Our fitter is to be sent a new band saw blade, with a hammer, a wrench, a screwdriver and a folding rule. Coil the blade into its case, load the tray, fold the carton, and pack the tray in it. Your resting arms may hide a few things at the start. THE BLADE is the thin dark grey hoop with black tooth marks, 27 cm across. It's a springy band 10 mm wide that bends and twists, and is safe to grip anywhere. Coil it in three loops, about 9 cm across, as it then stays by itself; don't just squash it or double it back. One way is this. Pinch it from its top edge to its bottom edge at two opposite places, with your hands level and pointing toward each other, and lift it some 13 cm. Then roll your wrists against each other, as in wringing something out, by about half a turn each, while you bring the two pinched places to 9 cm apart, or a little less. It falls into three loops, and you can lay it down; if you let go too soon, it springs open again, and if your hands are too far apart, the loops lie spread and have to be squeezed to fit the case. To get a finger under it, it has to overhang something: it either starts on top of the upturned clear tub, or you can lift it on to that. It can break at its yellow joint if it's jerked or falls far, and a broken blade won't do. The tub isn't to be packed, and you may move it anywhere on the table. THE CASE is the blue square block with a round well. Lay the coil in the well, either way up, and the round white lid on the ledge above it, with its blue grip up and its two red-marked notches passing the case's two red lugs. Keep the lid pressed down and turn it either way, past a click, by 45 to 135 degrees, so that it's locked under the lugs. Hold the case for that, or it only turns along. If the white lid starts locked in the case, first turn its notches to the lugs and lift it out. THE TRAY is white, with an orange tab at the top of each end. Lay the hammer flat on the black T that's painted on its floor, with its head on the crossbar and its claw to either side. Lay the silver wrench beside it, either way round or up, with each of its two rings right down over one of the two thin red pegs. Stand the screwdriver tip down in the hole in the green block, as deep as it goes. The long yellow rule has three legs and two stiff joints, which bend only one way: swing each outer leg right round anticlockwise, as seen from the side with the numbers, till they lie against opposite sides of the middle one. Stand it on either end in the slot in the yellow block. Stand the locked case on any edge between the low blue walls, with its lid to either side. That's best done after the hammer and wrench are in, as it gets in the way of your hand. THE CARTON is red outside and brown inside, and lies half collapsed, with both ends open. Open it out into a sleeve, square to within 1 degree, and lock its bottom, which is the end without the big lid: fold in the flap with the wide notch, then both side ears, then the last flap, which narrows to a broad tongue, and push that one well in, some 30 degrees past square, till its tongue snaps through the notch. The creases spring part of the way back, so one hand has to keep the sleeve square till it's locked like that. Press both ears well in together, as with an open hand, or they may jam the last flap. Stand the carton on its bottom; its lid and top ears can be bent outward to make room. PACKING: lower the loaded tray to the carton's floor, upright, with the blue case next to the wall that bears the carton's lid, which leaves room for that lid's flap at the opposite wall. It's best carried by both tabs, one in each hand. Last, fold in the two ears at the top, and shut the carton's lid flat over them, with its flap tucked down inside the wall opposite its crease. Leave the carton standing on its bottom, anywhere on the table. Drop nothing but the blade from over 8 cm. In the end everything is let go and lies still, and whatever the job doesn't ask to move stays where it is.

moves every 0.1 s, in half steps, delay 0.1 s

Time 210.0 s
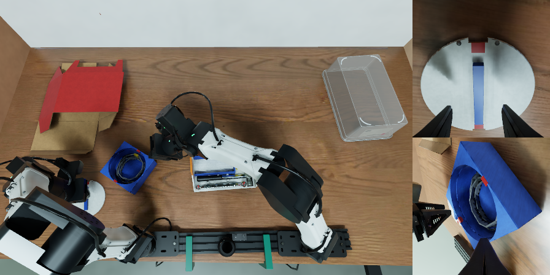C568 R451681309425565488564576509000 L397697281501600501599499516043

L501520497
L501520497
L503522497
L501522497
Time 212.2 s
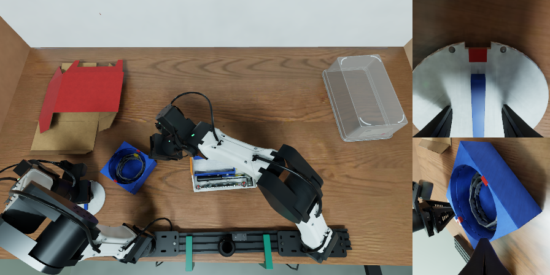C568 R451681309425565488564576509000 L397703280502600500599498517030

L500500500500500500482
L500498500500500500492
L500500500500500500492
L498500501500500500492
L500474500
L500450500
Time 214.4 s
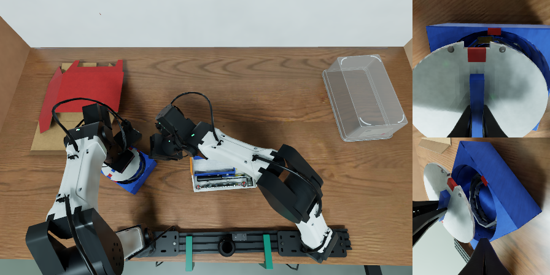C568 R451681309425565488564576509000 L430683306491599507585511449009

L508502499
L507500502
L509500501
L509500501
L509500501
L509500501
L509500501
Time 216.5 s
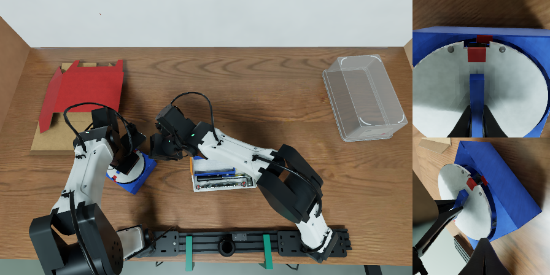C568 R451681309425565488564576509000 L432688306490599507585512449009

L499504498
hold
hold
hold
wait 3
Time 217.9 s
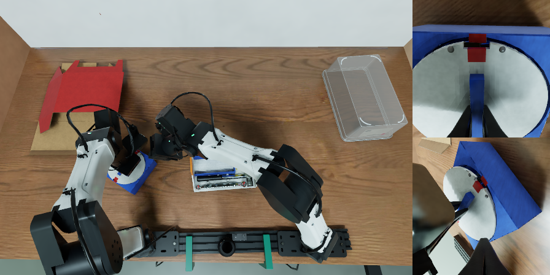C568 R451681309425565488564576509000 L433689305490599505585511449009

L506496498
L504496501501500497491
L504500501500500494491
L504504501499500492491
L504506501496500489491
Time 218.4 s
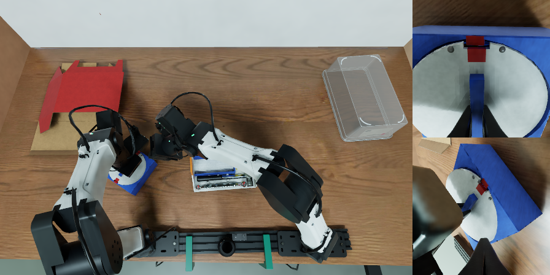C568 R451681309425565488564576509000 L433690304490599504585511449009

L505508503496500487491
L504506505495500485491
L502506506495502485491
L503508508495502485491
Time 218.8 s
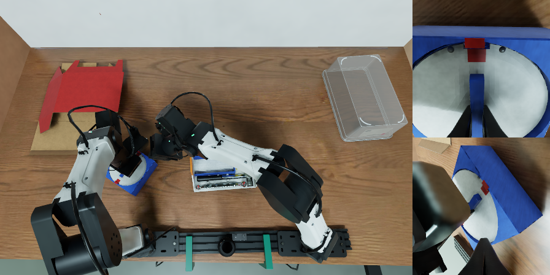C568 R451681309425565488564576509000 L433692304494600501586505449009

L503510508498502488491
L501510508499502490491
L501514508499502492492
L499516509500500494492
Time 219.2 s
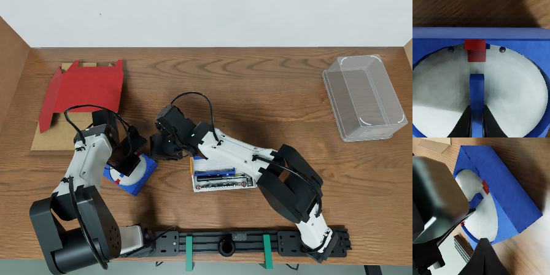C568 R451681309425565488564576509000 L433692304499600499586501448009

L498516507
L500514506
L500514506
L500514506
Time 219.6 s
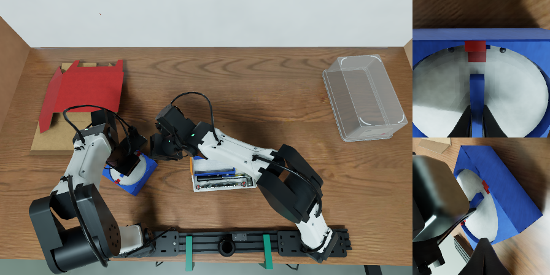C568 R451681309425565488564576509000 L433693304500600499585500448009

L500514506
L500514506
L499514504
L500514506
L499514504
L499514504
R497518497 L501514502497500497492
R495538491 L500514500
R497550491 L501516497494500496492
R503552489496500495500 L503516495494500494492
R504538494498500494500 L502516493492500494492
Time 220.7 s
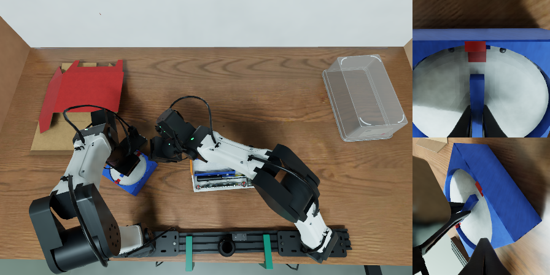C568 R451686308424564488564577510000 L433693304500600499585500448009

R506528498498502494500 L503518491492500494492
R508522499498502494500 L503518491492500494492
R510524499497502492500 L503516491492500494492
R511526496497502491500 L503516491492500494492
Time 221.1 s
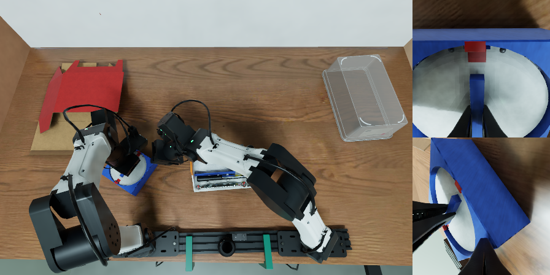C568 R451690307426566487565575509000 L433693304500600499585499448009

R515534495496502489500 L503516491492500494492
R519540494496504487500 L503516491492500494492
R523546492495504485500 L503516491492500494492
R527552491494504481500 L503518491492500494492
R530558488491504480500 L503516491492500494492
R528556489494504481500 L503516491492500494492
R530562488491504480500 L503516491494500494492
R534568487491504478500 L503516491494500494492
R534570487490504476500 L503516491494500494492
R537574486489506474500 L503518491492500494492
R539580485489506472500 L503516491494500494492
R541584484489506472500 L503516491494500494492
R541582484489506472500 L503518491494500494492
R541582484489506472500 L503518491494500494492
R541582484489506472500 L503516491492500494492
R541582484489506472500 L503516491492500494492
R541582484489506472500 L503516491494500494492
R541582484489506472500 L503516491494500494492
R541582484489506472500 L503516491494500494492
R541582484489506472500 L503518491494500494492
R541582484489506472500 L503516491494500494492
R541582484489506472500 L503518489494500494492
R541582484489506472500 L501514491494478496492
R541582484489506472500 L500512494496454495492
R541582484489506472500 L500512494497432497492
R541582484489506472500 L500512494497420497492
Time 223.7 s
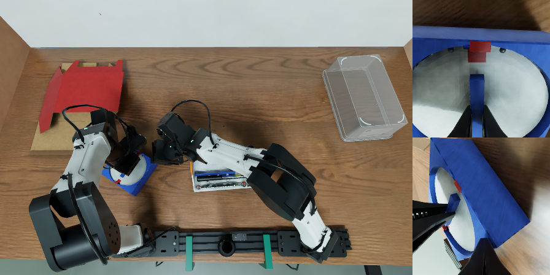C568 R451690307426566487565575509000 L433693304500600498590499455009

R541582484489506472500 L503512495497414497492
R541582484489506472500 L501512496497410497492
R541582484489506472500 L501512496497408497492
R541582484489506472500 L501512496497406497492
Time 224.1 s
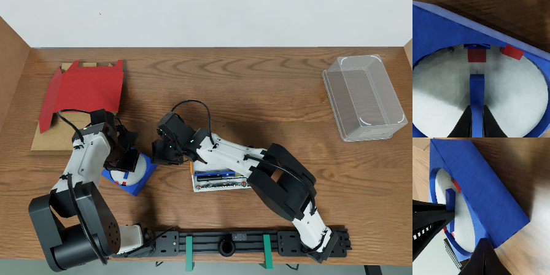C568 R451690307426566487565575509000 L433693304501600498600499490009

R541582484489506472500 L501512496497406497492
R541582484489506472500 L501512497497406499492
R540582487491506472500 L501512497497406499492
R540582487491506472500 L499512498497406499492
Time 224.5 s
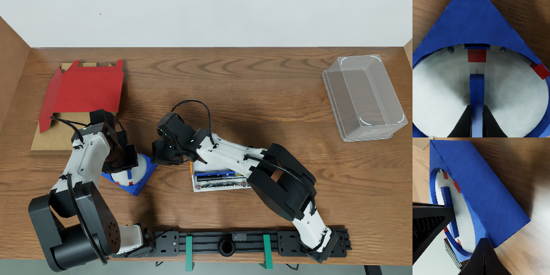C568 R451690307426566487565575509000 L433693304501600499595500530009

R540582487491506472500 L499512498497406499492
R540582487491506472500 L499512498497406499492
R540582487491506472500 L501512497499408498492
R540582487491506473500 L502512499499408498492
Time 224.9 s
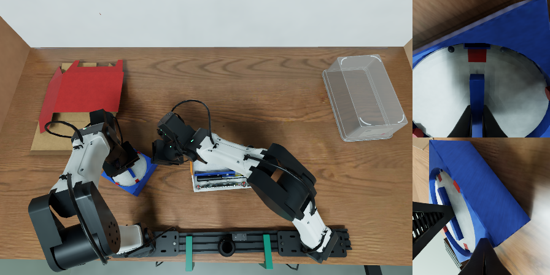C568 R452690307426566487566575508000 L433693303500600499575501566009

R540582487491506473500 L502512499499430496492
R540584487491506472500 L502512499499454496492
R540582487491506472500 L502512499499472496492
R540582487491506473500 L502512499499482496492
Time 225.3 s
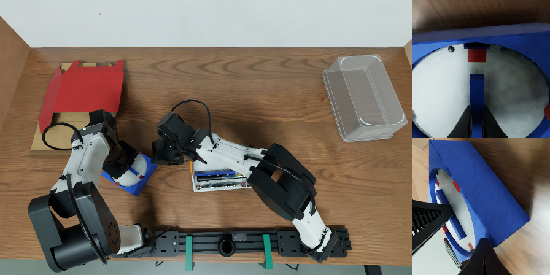C568 R452690307426566487566575508000 L433693303500600499554501584009

R540582487491506473500 L502512499499486496492
R540582487491506472500 L502512499499488496492
R540582487491506473500 L502512499499488496492
R540582487491506473500 L502512499499488496492
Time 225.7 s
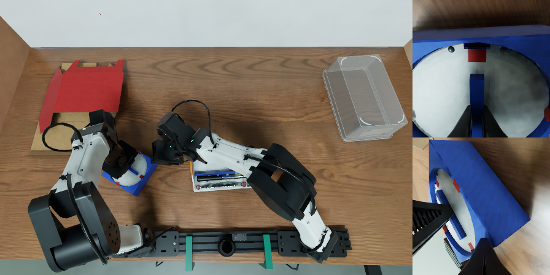C568 R452690307426566487566575508000 L433693303499600499552501585009

R540584487491506472500 L502512499499490496492
R540582487491506473500 L502512499499490496492
R521550493496502487500 L502512499499490496492
R501518497500500500500 L502512499499490496492
R499496504 L502512499499490496492
R501476510 L502512499499490496492
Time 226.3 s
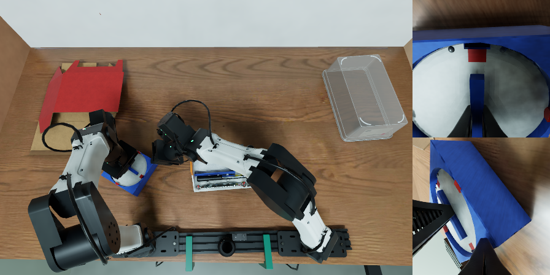C568 R451690307426566487565575509000 L433693303500600499552501586009

R504450524499502496514 L502512499499490496492
R501426535503502501505 L502512499497492497492
R524406553507504508511 L502512499497492497492
R553394571508506512508 L502512499499492496492
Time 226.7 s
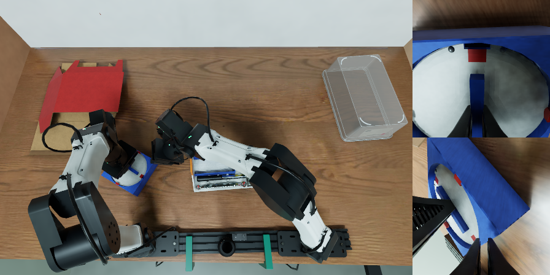C568 R453688307430569484570572505007 L433693303500600500551501586009

R580378583509508516522 L501500502501498497492
R587356585512508523515 L501488502503502497492
R595356572515506525523 L499466504
R604374558511504522516 L499442504503504497492
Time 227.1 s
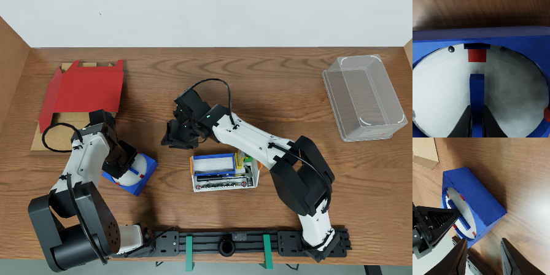C568 R466677320428568490568573500033 L433693303500600499551501586009

R615400542508504518525 L507424527508514493492
R621416536508504518518 L514416554518524490492
R627422527508504518525 L531422580523540482492
R629420527511504520517 L547432590521552474492
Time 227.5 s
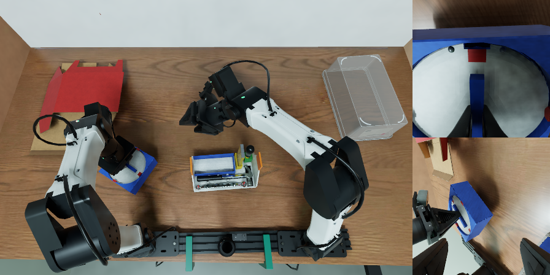C568 R485666329423564495564577496066 L434684305503600498555500583009

R588436517513500519514 L562446593518564467492
R547454508514498516506 L572452590519568462492
R498482494510494511500 L579456579523570461492
R470498491507494508500 L583458574527568461492
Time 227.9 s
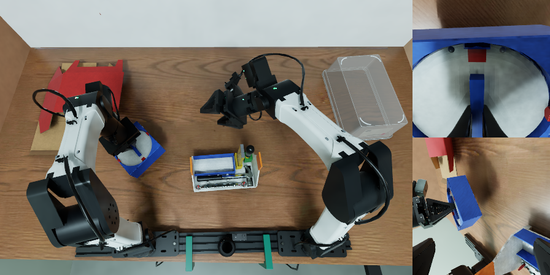C568 R500662334420560501560580495084 L441678318517598501575486565009

R472492490504496507500 L590464563527568461492
R484494489 L594468555527566460492
R497496492 L599472550529566459492
R501494496 L600474547530566456492
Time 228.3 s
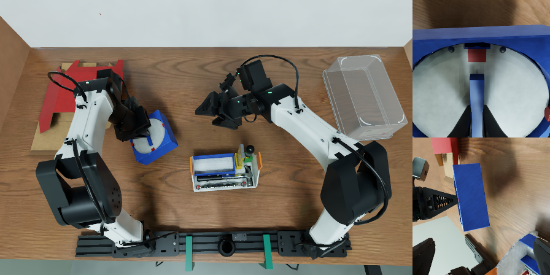C568 R496662334418558501558582499084 L453676326534594501588468536009

R501494496 L599472543530564458492
R501494497 L596470542530560458492
R499492498 L571470529523542467492
R499492498 L545470521517526475492
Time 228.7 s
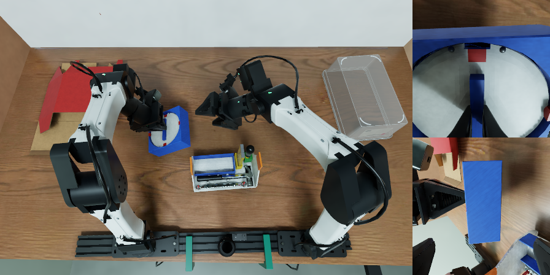C568 R496662333418558501558582498084 L466677332548587497587452506009

R499492498 L525470513513514483492
R499492498 L519470513511508488492
R501492497 L517472513509506489492
R499492498 L517472513509504489492
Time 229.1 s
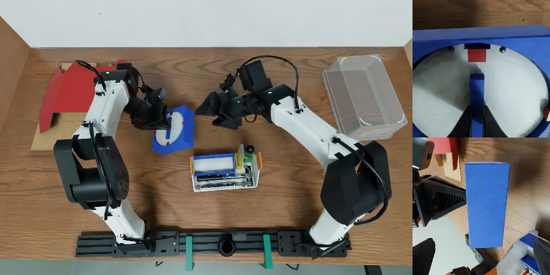C568 R496662333418558501558582498084 L468676332552585496585448499009

R499492498 L517472513509504489492
R499492498 L515474512507504489492
R499492498 L515474512507504489492
R499492498 L515474512508504491492
R499492498 L515474512508504491492
R499492498 L515476512507504489492
R502494499 L515476512507504489492
R502494499 L515474512507504489492
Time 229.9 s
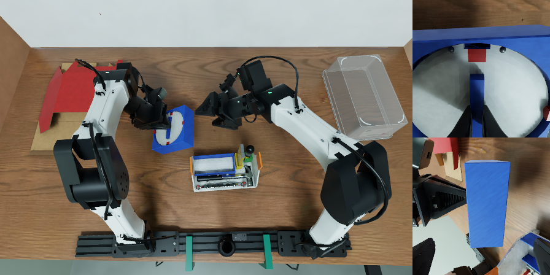C568 R496662333418557500557582498084 L468676332552585496585448499009

R502494499 L515474512508504491492
R502494499 L515474512508504491492
R502494499 L515476512508504491492
R502496499 L515476512508504491492
R500496500 L515476512508504491492
R500496500 L515474512508504491492
R502496499 L515476512508504491492
R502496499 L514480510508502491492
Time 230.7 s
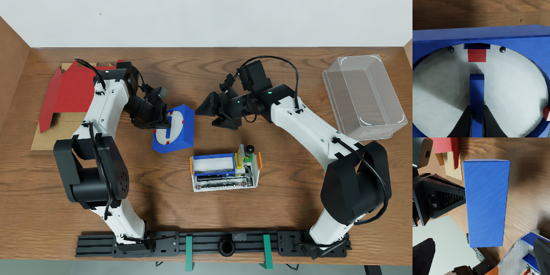C568 R496662333418557500557582498084 L468675333552585497585447498009

R502496499 L513482506506502492492
R500496500 L513482506506502492492
R500494500 L512484504504502492492
R500496500 L512484504504502492492
R500494500 L512484504504502492492
R487506500501498502500 L513484506506502492492
R472518499499496503500 L513484506506502492492
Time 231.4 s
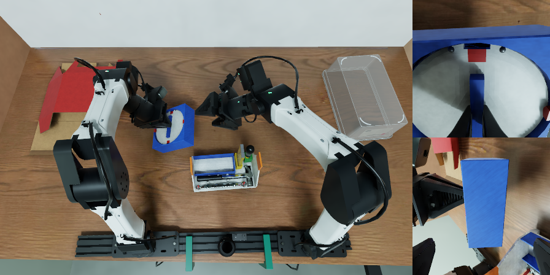C568 R496662333418557500557582498084 L469675333553585497585447498009

R459534497497494503500 L510484505504502494492
R451552493492494501500 L508486504504502494492
R466552494489496497500 L508486506505502496492
R471548495489498497500 L508486506505502496492
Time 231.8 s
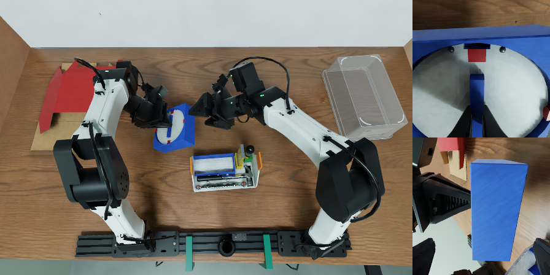C568 R490664333416554499554584501084 L469675333554584497584446498009

R470540499491498499500 L506486506505502496492
R472536497493498498500 L506486506505502496492
R473536496493498498500 L506486506505502496492
R475528500 L506486506505502496492
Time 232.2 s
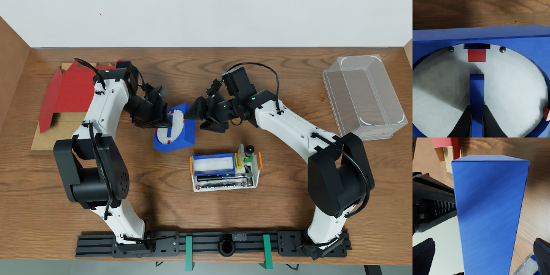C568 R486668333416554496554584500084 L469675333554584497584446498009

R477526501 L506486506505502496492
R483526499494500496500 L506488504
R484526501 L504492501
R482524504 L504494499
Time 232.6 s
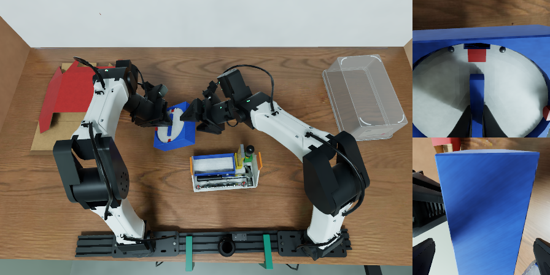C568 R483670332416554495554584499084 L470674334555583498583445496009

R479524507 L502496499
R477524508 L502496499
R482520510 L500496500
R487516511 L500496500
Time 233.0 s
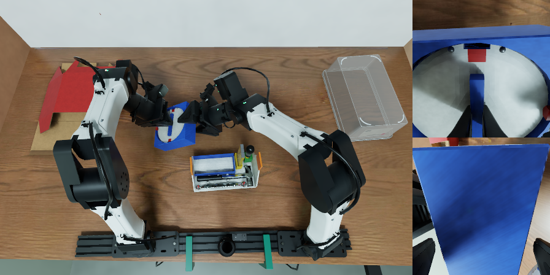C568 R481672331416554494554584498084 L470674334556583498583444496009

R492512513
R492510513
R492510513
R492510513
R492510513
R492510513
R492510513
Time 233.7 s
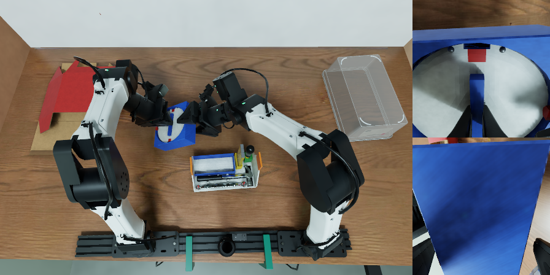C568 R481673331416554494554584497084 L470673334556583498583444496009

R491506511
R494500508
R496496506
R497498505
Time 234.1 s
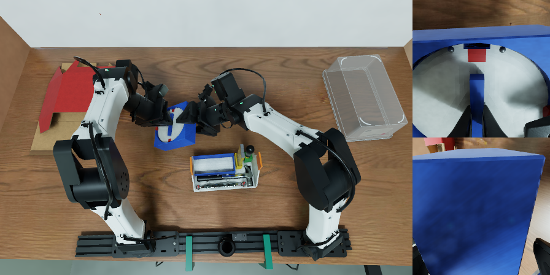C568 R480674332417555495556583498084 L470673334556583498583444496009

R499498503
hold
hold
hold
R500498500501500502460
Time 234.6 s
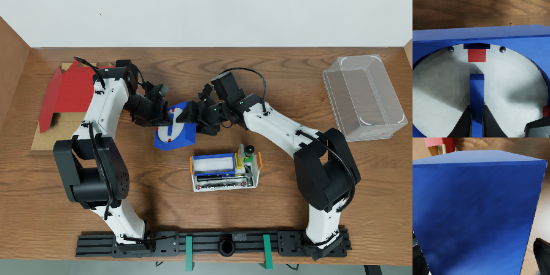C568 R480674332417555495556583498084 L470673334556583498583444496009

R500498500501500502460
R500500500500500500460
R504506499499502498460
R504506499499502498460
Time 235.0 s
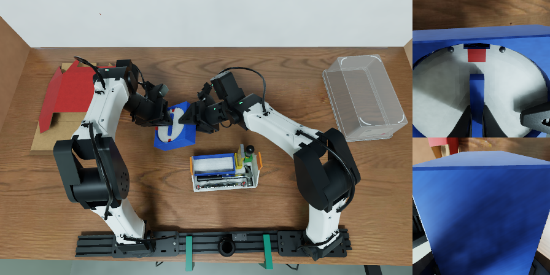C568 R479673333416554495554584499053 L470673334556583498583444496009

R504506499499502498460
R504506499
R504506499
R504506499
R506506498
R506506498
R504506499
R504506499
R504506499
R504506499
R504506499
R506506498
R506506498
R505506496
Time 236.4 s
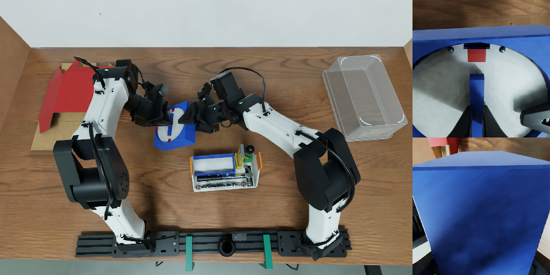C568 R479673333416554495554584499052 L470673334555583498583445496009

R505506496
R505504496
R505504496
R505504496
R505504496
R505504496
R505504496
R505504496
R505504496
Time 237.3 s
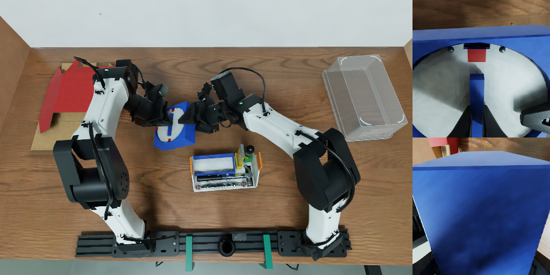C568 R479673333416554495554584499052 L470673334555583498583445496009

R505504496
R505504496
R504504499
R504504499
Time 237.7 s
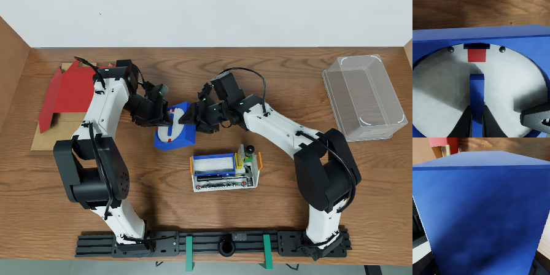C568 R479673333416554496554584499052 L470673334555583498583445496009

R502504499
R502504499 L502500499500500500526
R502504499 L502500499500500500526
L499502498500500500518
R492482503502496506490 L491514499496500506500
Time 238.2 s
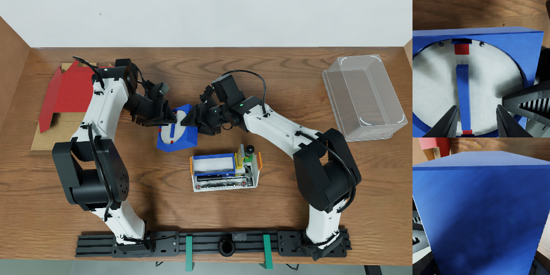C568 R481676332418557497558582497052 L471671334559581500581442495033

R490480501501494508490 L487522498494500508500
R490480501503494508490 L485526499493500511500
R490480501503494508490 L472506499494502513500
R490480501503494508490 L458486499494502513500
